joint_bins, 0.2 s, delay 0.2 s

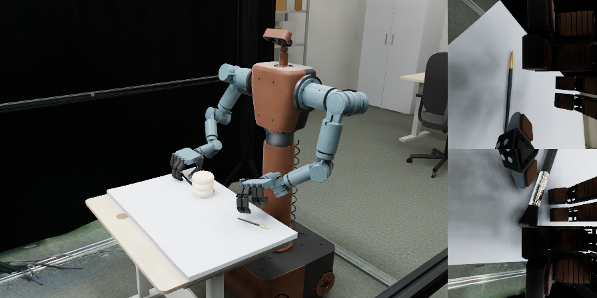R joints 108 -63 8 70 -87 -59 -53, 402 -259 10, 6 -1 -100, -98 21 -6, 35, tips -73 -75 107, -76 -116 113, -56 -132 113, -14 -82 62, 5 -92 53. L joints -97 -94 -31 50 -82 93 -110, 406 265 65, 19 22 -96, 61 74 29, 51, tips -74 74 108, -80 134 114, -57 146 113, -12 82 60, 8 92 53. Camera 1334 1478 884, -53 -78 -34, -83 56 0

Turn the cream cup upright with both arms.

126 135 140 166 147 135 90 96 128 130 129 126 123 129 126 123 129 128 128 128 128 128 128 129 144 130 182 107 113 144 130 127 125 130 125 135 129 125 135 128 128 128 128 128 128 128
